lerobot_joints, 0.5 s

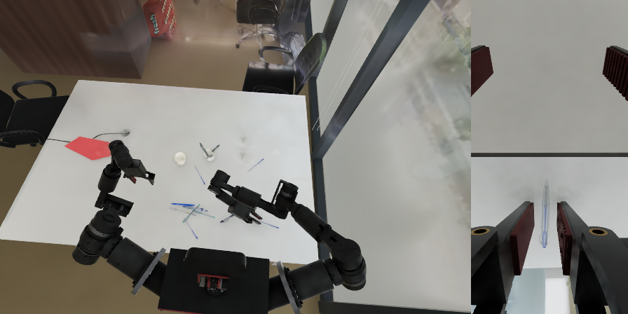R joints -26 107 43 -43 32 127 -13, 275 -158 19, -13 -67 -73, 98 -19 0, 20. L joints 51 72 -96 -112 -48 142 -50, 372 465 149, -1 -1 -100, 2 -100 1, 86. Camera -91 -42 1367, 48 3 -88, 10 -99 2
{"right_j1.pos": -26.2, "right_j2.pos": 106.8, "right_j3.pos": 43.3, "right_j4.pos": -43.0, "right_j5.pos": 32.2, "right_j6.pos": 126.9, "right_j7.pos": -13.3, "right_grip.pos": 23, "left_j1.pos": 50.5, "left_j2.pos": 71.7, "left_j3.pos": -95.6, "left_j4.pos": -112.3, "left_j5.pos": -48.3, "left_j6.pos": 141.8, "left_j7.pos": -50.3, "left_grip.pos": 100}

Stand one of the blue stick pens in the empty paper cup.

{"right_j1.pos": -26.2, "right_j2.pos": 106.8, "right_j3.pos": 43.2, "right_j4.pos": -43.0, "right_j5.pos": 32.2, "right_j6.pos": 126.8, "right_j7.pos": -13.3, "right_grip.pos": 0, "left_j1.pos": 50.5, "left_j2.pos": 71.7, "left_j3.pos": -95.6, "left_j4.pos": -112.3, "left_j5.pos": -48.3, "left_j6.pos": 141.8, "left_j7.pos": -50.3, "left_grip.pos": 100}
